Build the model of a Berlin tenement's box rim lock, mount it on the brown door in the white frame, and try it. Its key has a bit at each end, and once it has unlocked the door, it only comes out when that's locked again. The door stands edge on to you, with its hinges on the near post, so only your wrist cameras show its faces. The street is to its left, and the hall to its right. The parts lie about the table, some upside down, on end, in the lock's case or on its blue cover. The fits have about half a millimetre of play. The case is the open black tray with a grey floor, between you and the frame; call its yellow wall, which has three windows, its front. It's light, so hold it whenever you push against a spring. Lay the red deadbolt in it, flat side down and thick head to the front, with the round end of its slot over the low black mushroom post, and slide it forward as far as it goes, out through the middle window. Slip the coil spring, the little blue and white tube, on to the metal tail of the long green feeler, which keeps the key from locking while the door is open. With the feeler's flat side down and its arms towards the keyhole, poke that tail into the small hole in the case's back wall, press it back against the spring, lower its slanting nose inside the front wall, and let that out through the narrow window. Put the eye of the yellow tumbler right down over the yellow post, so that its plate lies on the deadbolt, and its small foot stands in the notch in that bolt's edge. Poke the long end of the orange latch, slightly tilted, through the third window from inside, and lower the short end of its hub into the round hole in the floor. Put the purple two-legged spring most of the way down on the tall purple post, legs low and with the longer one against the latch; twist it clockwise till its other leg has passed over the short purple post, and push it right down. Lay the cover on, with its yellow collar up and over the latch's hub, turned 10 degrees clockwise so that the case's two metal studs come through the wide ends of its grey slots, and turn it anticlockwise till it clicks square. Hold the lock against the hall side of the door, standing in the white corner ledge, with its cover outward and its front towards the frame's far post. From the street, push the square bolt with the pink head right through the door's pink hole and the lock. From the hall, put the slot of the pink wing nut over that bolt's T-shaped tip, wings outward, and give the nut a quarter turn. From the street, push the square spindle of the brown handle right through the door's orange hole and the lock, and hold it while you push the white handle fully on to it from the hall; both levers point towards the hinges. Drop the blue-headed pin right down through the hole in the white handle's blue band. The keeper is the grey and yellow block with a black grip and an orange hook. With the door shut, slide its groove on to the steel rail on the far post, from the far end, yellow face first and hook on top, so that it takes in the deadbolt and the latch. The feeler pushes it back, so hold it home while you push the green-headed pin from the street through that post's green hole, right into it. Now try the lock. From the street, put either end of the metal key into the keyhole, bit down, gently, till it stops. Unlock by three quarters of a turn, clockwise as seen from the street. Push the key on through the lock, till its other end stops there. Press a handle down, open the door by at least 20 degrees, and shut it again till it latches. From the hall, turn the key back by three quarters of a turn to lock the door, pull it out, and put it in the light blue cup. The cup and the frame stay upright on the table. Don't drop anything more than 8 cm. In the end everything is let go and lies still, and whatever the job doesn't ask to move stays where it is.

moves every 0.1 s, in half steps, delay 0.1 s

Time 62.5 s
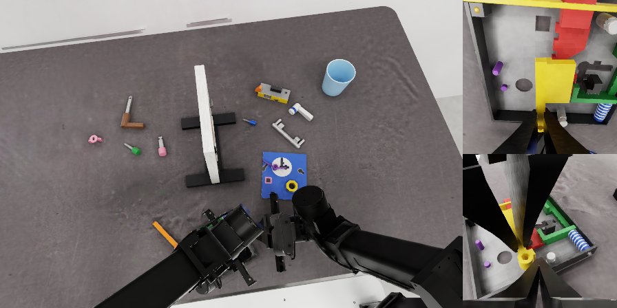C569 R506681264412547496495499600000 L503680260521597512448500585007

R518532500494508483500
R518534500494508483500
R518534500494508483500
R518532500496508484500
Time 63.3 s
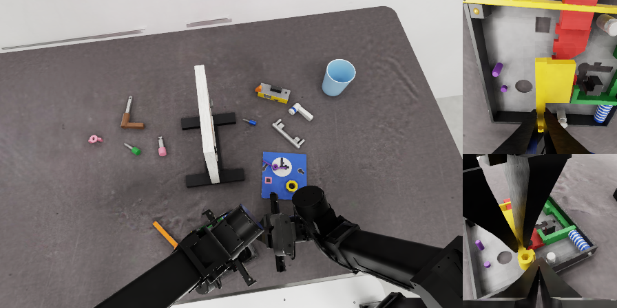C569 R506681264412547496495499600000 L503680260521597512448500585007

R518534500494510483500 L500514500
R518534500494508485500 L500512502
R518534500494508485500 L500512502
R518532500494508485500 L500508500
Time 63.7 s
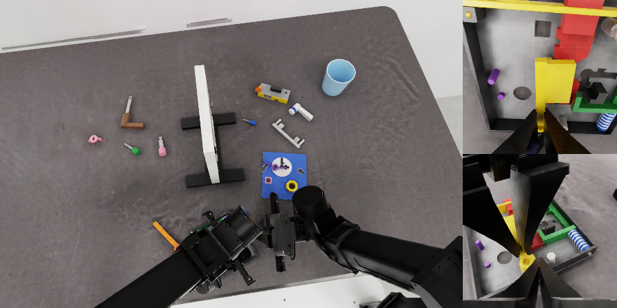C569 R506681264412547496495499600000 L503683260521597513448500585007

R518532500496510483500 L500504500
R518534500496510483500
R518534500494510483500
R518534500494508483500
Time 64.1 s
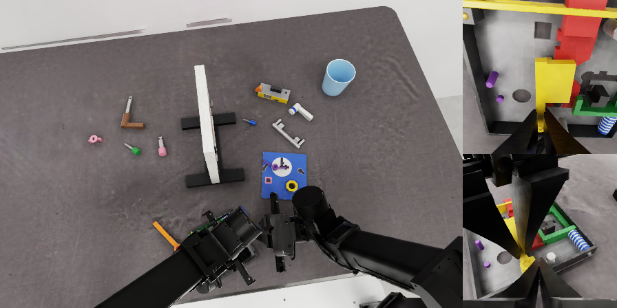C569 R506681264412547496495499600000 L503684260521597513448500585007

R518532500494508483500
R520534499494508485500
R520534499496508484500
R518532500496508484500 L500500500500510500494
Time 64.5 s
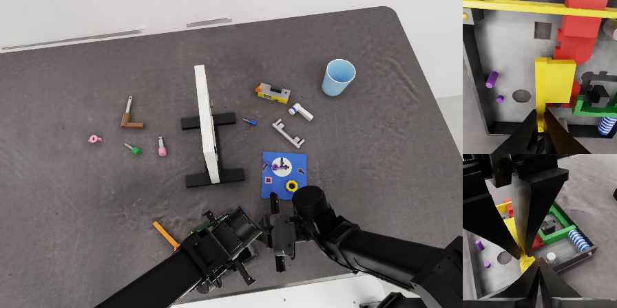C569 R506681264412547496495499600000 L503684260521597513448500585007

R518532500494510483500 L499500502500520500494
R518534500494510483500 L500500502500516500494
R520534499494510483500 L500500500500508500494
R518534500494508483500
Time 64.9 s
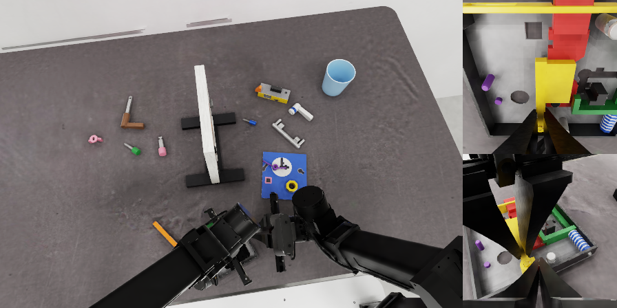C569 R506681264412547496495499600000 L503684260522597511454501589007

R518534500494508483500
R520534499496508483500
R520534499496508484500
R518534500496510484500
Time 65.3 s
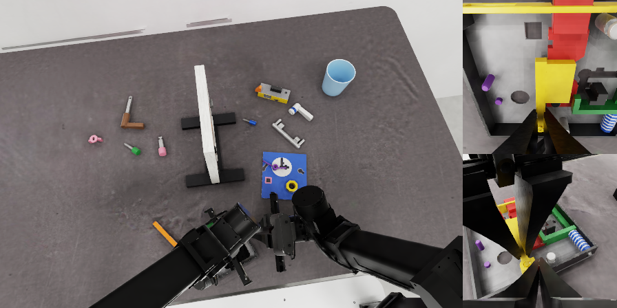C569 R506681264412547496495499600000 L503684260522597510454501589007

R518532500494510483500
R518532500494510483500
R518534500494508483500
R518534500494508483500
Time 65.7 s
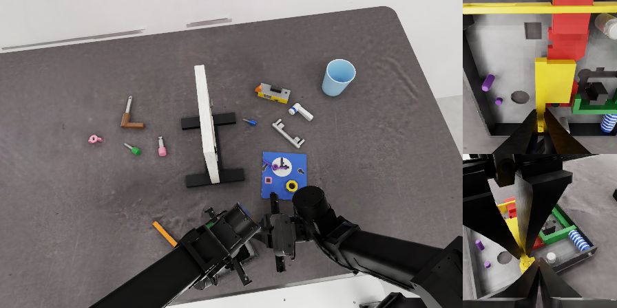C569 R506681264412547496495499600000 L503684260522597510455501589007

R518532500494508483500
R518534500496508484500 L500500500500500500514
R518534500496508484500 L500500500500500500506
R518532500496508484500
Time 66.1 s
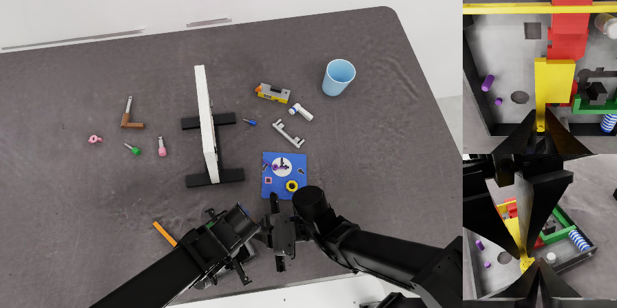C569 R506681264412547496495499600000 L503684260522597511455501589012

R518532500494508483500
R518534500494508483500
R518534500496508483500
R518532500496510484500
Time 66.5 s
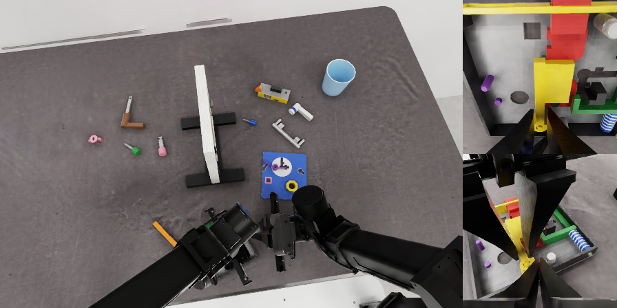C569 R506681264412547496495499600000 L503684261522597511455500589012

R518534500496510484500 L493472496
R518534500496510483500 L484444492500502502500
R518532500494508483500 L461430483508526525515
R520534499494508483500 L440434474516550548515
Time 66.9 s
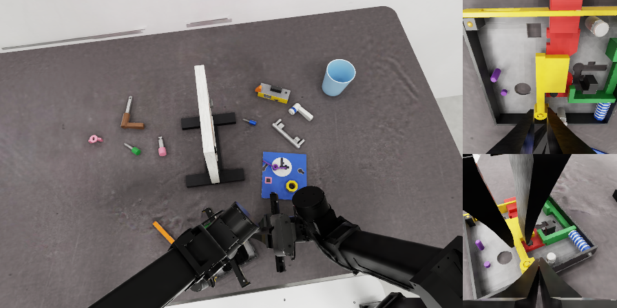C569 R506681264412547496495499600000 L502680260522597510455500589012

R518534500494508483500 L426466467518568564514
R518532500494508483500 L421492470514574566506
R518532500494508485500 L424506477510578567508
R520534499496510484500 L426508485509578568505
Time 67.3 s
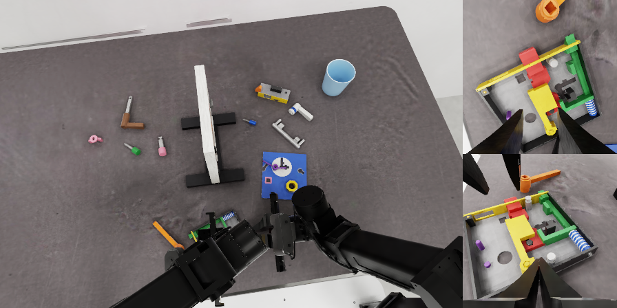C569 R506681264412547496495499600000 L489672255491598518500482598033

R518532500496508484500 L432504490505578569500
R518532500494508483500 L435500493503578569500
R518534500494508483500 L444500499501568562500
R518534500496510483500 L452502506499558554500
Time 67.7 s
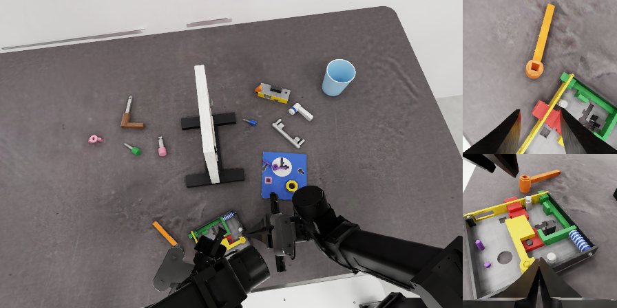C569 R506681264412547496495499600000 L478673252465588532552490585036

R518532500496510484500 L466516513500534533500
R518534500496510484500 L473528517502514516500
R518532500494508483500 L487520515503504503500
R518532500494508483500 L497504511
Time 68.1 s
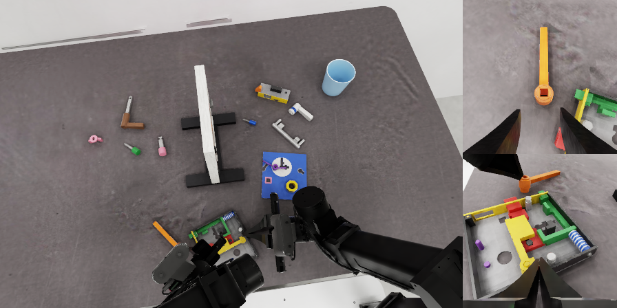C569 R506681264412547497495498600000 L472677253456581538568502574036

R518534500494508483500 L499496506
R518534500494508485500 L499494504
R518532500496508484500 L499494504
R518532500496508484500 L497494505
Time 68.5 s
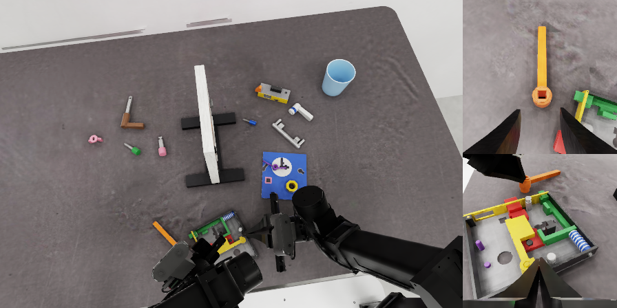C569 R506681264412547496495499600000 L472678254456581538568502573036

R518534500496510483500 L499496502
R518534500496508483500
R518534500496508483500
R518534500494508483500
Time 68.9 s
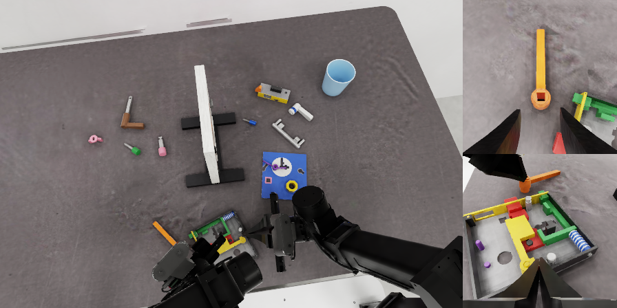C569 R506681264412547496495499600000 L472678255456581539568502573036

R518534500494510483500 L492514508
R518532500496510484500 L485530514504500501500
R518532500496510484500 L485530516
R518534500494508483500 L493524514
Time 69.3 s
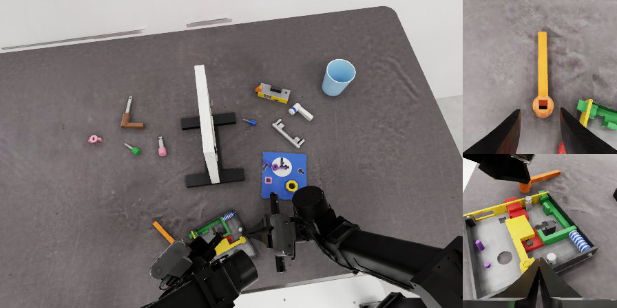C569 R506681264412547496495499600000 L469680256455580540568501573036

R518534500494508483500 L497516511
R518532500494508483500 L498514507
R518532500496508483500 L499510504
R520534499496508483500 L499506502
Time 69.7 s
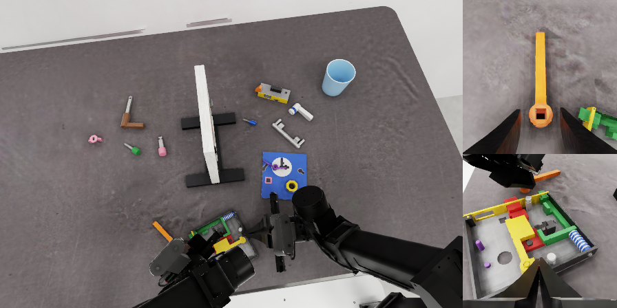C569 R506681264412547496495499600000 L469683257456580541568500573036

R520534499496510484500 L498504500500500500464
R518534500494510485500 L498504500498500500464
R518532500494510483500 L500504502500500500478
R518532500494508483500 L500504500500500500481
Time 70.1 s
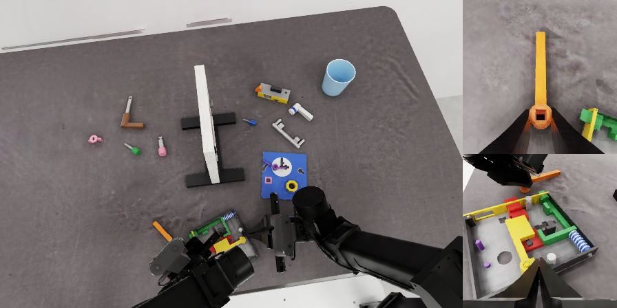C569 R506681264412547496495499600000 L468683258456580541568501573020

R518534500494508483500 L502502500500500500481
R518534500494508485500 L502502500500500500481
R518532500496508484500
R518532500496508483500
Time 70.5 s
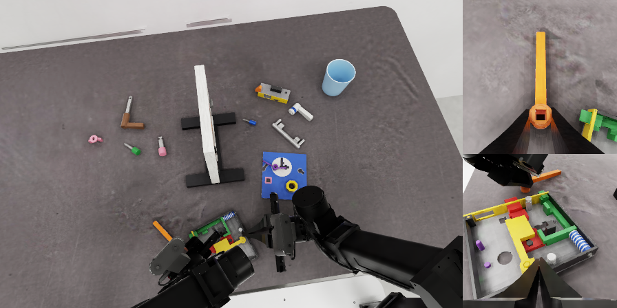C569 R506681264412547496495499600000 L468683258455579541569501573020

R518534500496510483500
R518534500496510483500
R519532502496510484500
R518534500494508483500
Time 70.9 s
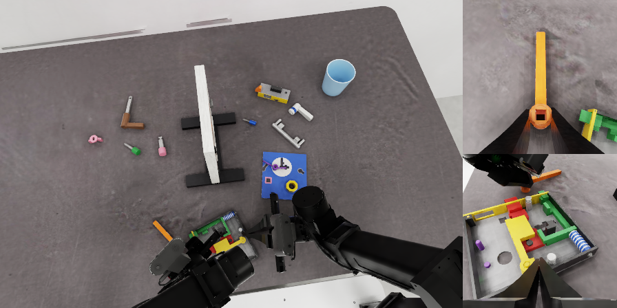C569 R506681264412547496495499600000 L468683258455579541569501573020

R518534500494508483500
R518532500494508483500
R518532500496508484500
R518534500496508484500
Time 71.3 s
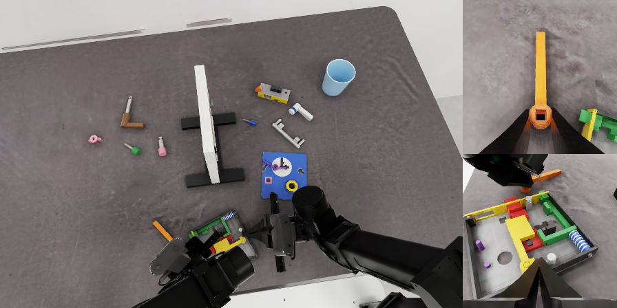C569 R506681264412547496495499600000 L468683258455579541569501573020

R509516504500506492500 L500474500
R499498506501502498500 L500448500
R499500506 L501410504
R503504505 L499388506
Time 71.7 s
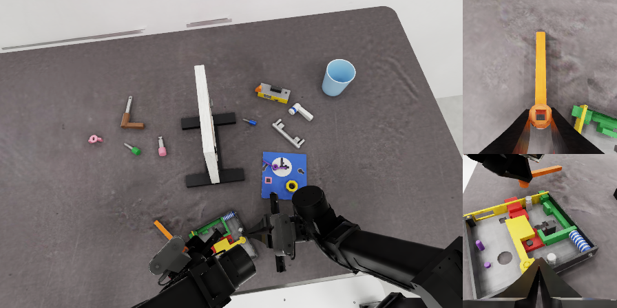C569 R506681264412548496495499600000 L470678258457581540568500573020

R503504505 L494378501
R503504503 L487378497499498506490
R503506503 L491404490495482479490
R503506505 L499432486490466453490
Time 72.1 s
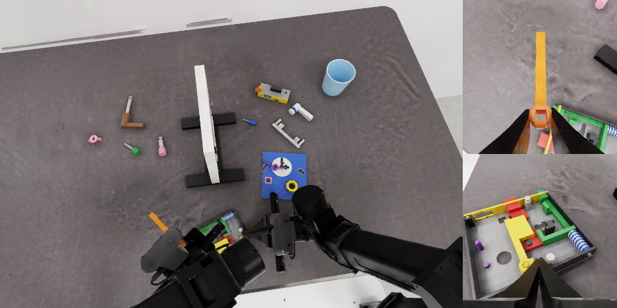C569 R506681264412548496495500600000 L472659259458581541568499573020

R503504503 L518468491488456433490
R503504503 L538492497488454427490
R500504502 L556500509489456420490
L564494517490458416490
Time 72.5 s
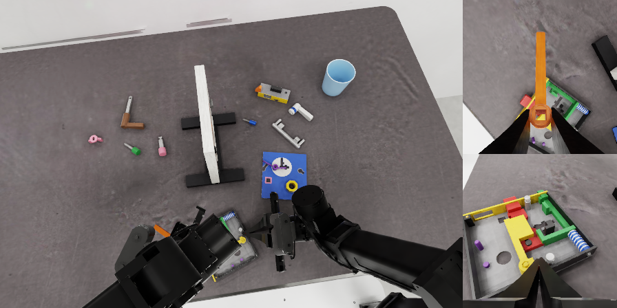C569 R506681265412548496495499600000 L475652257484595526543483589020

L566476527491462412490
L568460533493466411490
R503476503500502498514 L563438538494472409490
R506448507501502498507 L557424539493478407490
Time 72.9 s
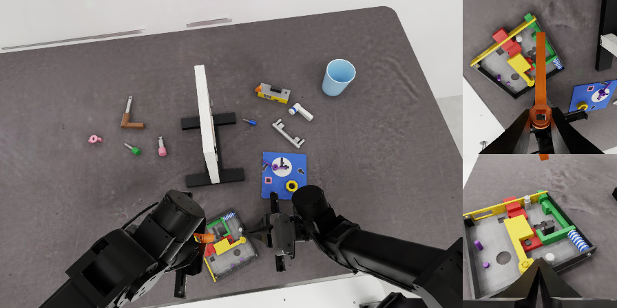C569 R506681265412548496495499600000 L487651261531593519507478597020

R522414505500498502512 L545434538497488406490
R536400504499494502507 L538450536500496407490
R532402494501486504512 L525508525504500439490
R517410484506478507508 L516554517508502467490
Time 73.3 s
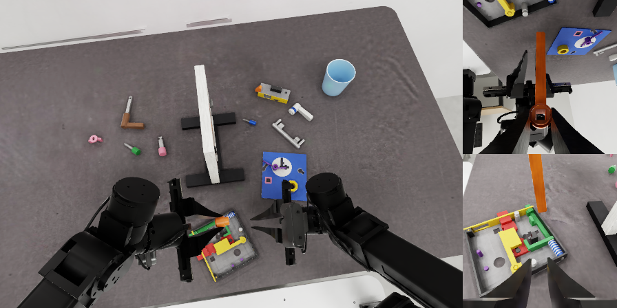C569 R511667269414551501499496600015 L495644268577560520484488598020

R478458485512472507500 L506572507507502488490
R445500493516470508500 L499562504509500494490
R439516494513478509500 L498540500509500494490
R448508498511488510500 L498532499507500496490
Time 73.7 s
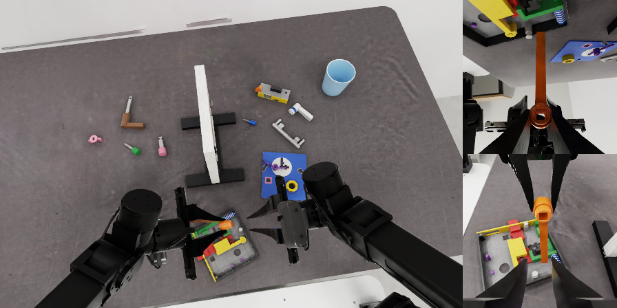C569 R508663268415551493485490598021 L496659267582554520483489598020

R467494500506494509500 L500510502507500496490
R483490498502498508500 L501496506507500496490
R493488496499498506500 L501488506505500497490
R495488495499496506500 L501490504
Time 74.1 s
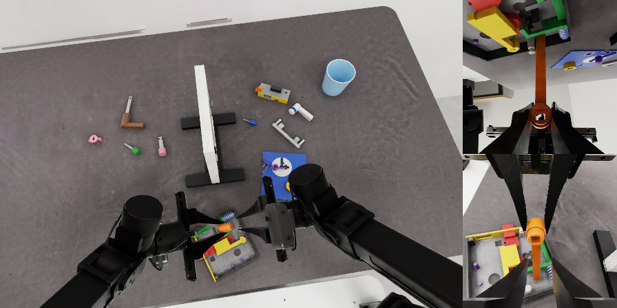C569 R503665268414551493484486598021 L495663267582553521483488598020

R495488495499496506500 L501492504
R495488495499496506500 L501492504
R495488495499496506500 L501492504
R495490495 L500494502
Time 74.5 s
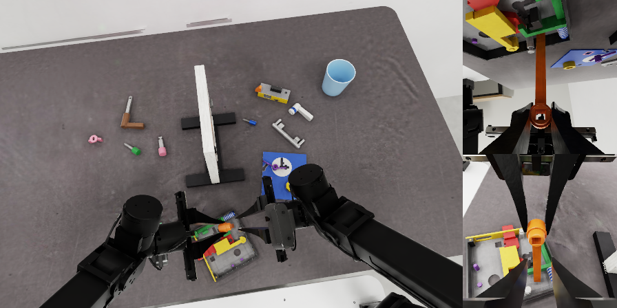C569 R503664268414550493483485597021 L495663267582553521483487598020

R497494497 L500494502
R498496499 L500496502
hold
hold
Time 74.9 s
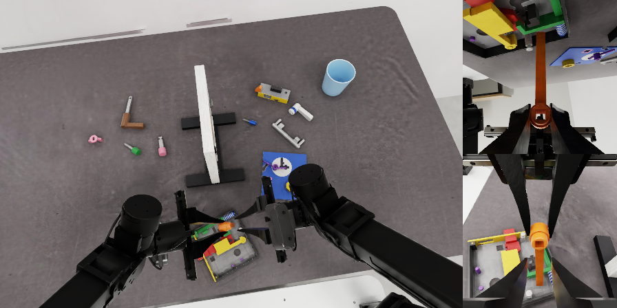C569 R503663268413548492483485597021 L495662267583552521483487598020

hold
R483510498500498500500
R467518498499496502500
R467520500
R476514504
R485510506
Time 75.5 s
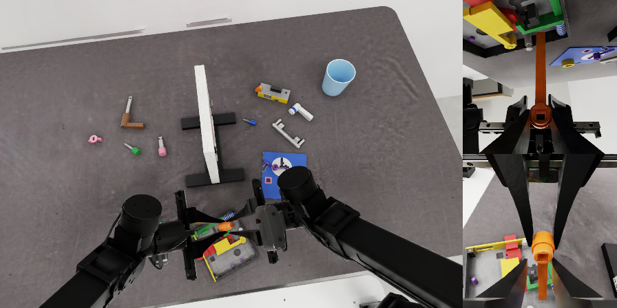C569 R498666267412547489480486597021 L495662267583552521483487598020

R491510504
R495508505
R499506504
R501506504501502498478
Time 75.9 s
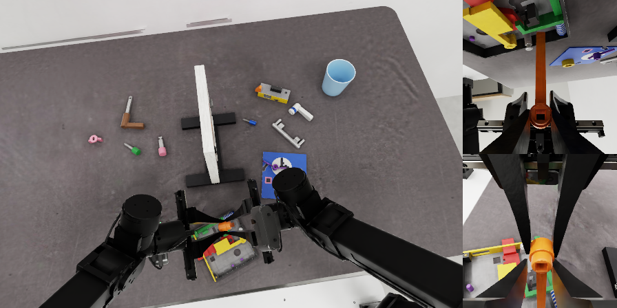C569 R496666267412546489480486597021 L495662267583552521483487598020

R501506504501502498478
R500504502500500498489
R500504500500500498491
R500504500500500498491
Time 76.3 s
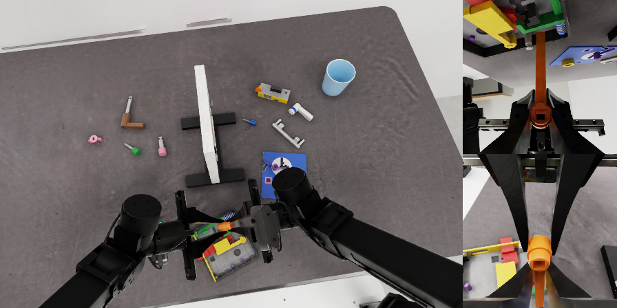C569 R496667267412547490481486597010 L495662267583552521483487598020

R500504500500500498491
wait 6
L502500500500500500514
L500500500500500500510
L500498500500500500508
R500494502
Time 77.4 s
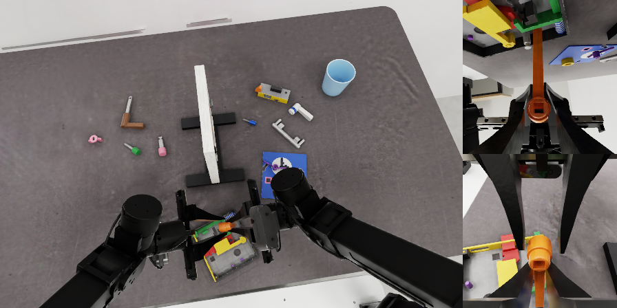C569 R496668267413549489481487597010 L496662268583552522483486598029

R499494502 L497502497
R498494500 L497504497
R498494500 L484494494
R500496500 L469486491
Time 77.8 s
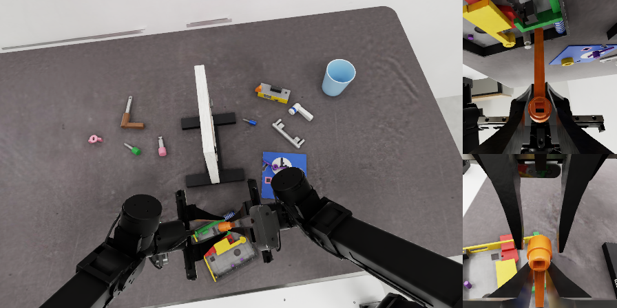C569 R496668267413548490481486597010 L495661267583552522483486598029

R500496498 L464480486
L463480484
R511474503 L467490483516512506500
R523450511 L471500484534522514500
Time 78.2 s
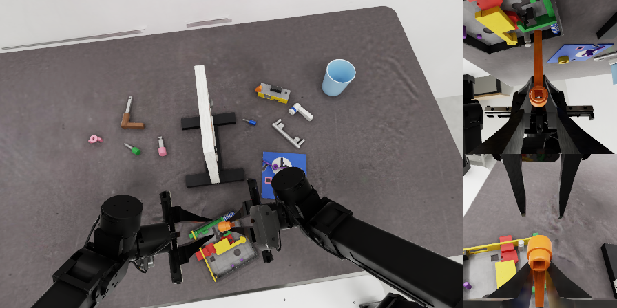C569 R496667267413548490481486597010 L489658266582552523482486597029

R537424509495502497491 L469506483555534523500
R548416501488504495491 L463506482567540529500
R536448487459520483491 L460508479574546531500
R522484480434534473491 L459510477578548532500
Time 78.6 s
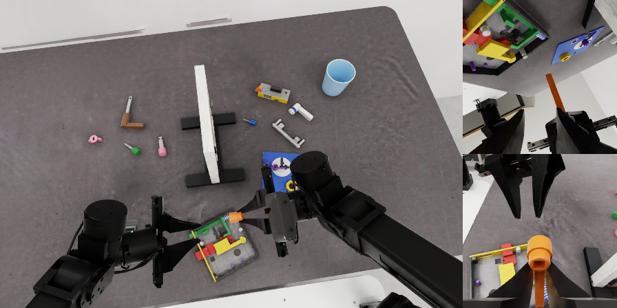C569 R502652270413548491485490598010 L482658264580555525506452587029

R509514479419546464491 L461512477578550534500
R502524485421550462491 L466512478577552535500
R497534486423554461491 L475516481577554537500
R497540486424558461491 L481522482576556539500
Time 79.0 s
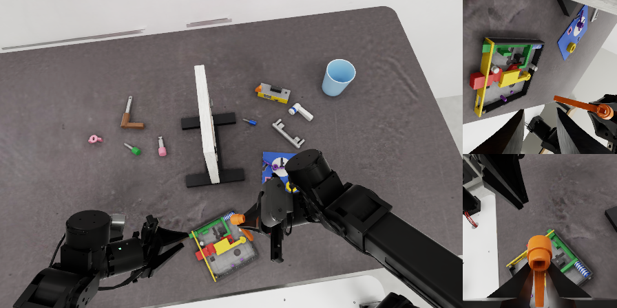C569 R503651267419558488508530595009 L475659260577558528536425555029

R495540489430562460491 L493526487576556539500
R495538489434564459491 L500530490573556538500
R497538488438566458491 L509532496573558538500
R501538487440568457491 L516532500575558537500
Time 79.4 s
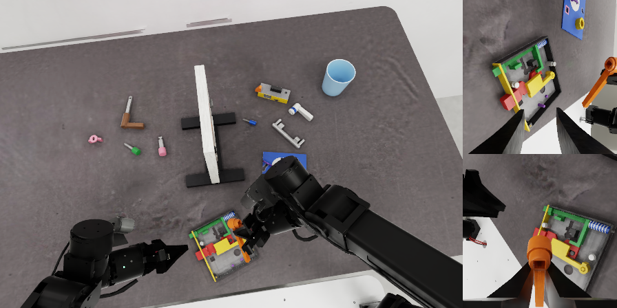C569 R501658264432572486554561558009 L474664256572563528567426495029

R503538487444572456491 L525532502575558537500
R503538487447576453491 L527532502575556537500
R505538486452578454491 L530528503575556535500
R507538488456580453491 L530526503572556534500
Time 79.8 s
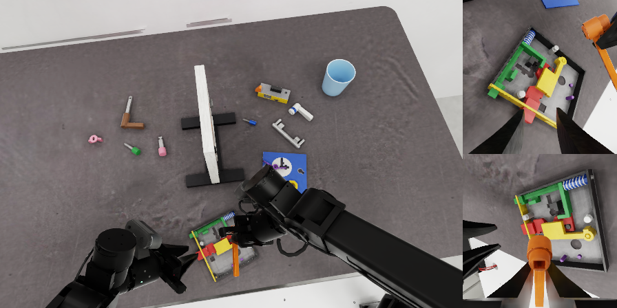C569 R500665261447583485584554506009 L479671255568567530569456442029

R510536489461582452491 L527520502564548527500
R512534489467584450491 L525516500555542523500
R516532488472586451491 L517522502539526515500
R518532487476586452491 L509530504525516508500
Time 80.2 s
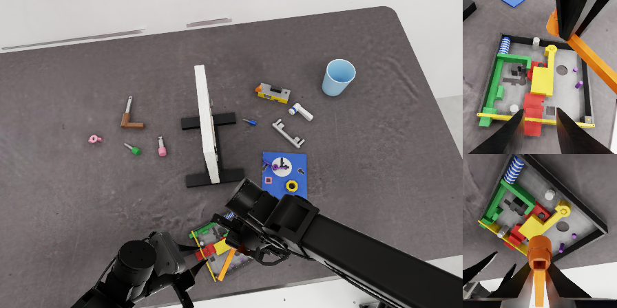C569 R500671258464592485585525453009 L484676253566567534551493414029

R518530491484578459491 L505520505513506503500
R519528493491568463491 L506502507508504500500
R516536500497546472491 L503494505
R515544502500526482491 L503496503
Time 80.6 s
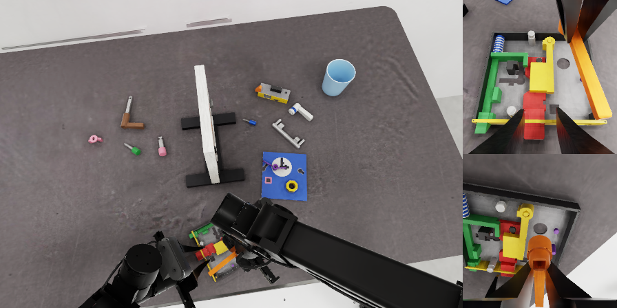C569 R502676255479597487559502419009 L484680254566566535547501412029

R514532505501512489491 L502496501
R510516506504504493491 L502496501
R510506506504502493491 L502496501
R511506503504500493491
